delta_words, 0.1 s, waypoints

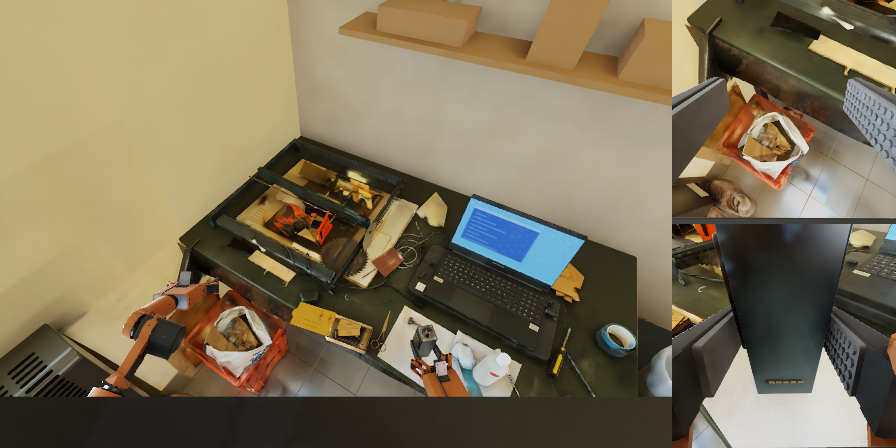R 239 903 339, -15 39 91, 99 0 16, 46. L -391 815 491, -1 70 72, 100 2 -1, 73. Base. Camera 1013, 0 75 66, 100 0 0

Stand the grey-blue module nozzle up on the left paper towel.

R left 3 down 30 away 7 tipaway 0 close 45 L right 0 tipaway 0 B500500499
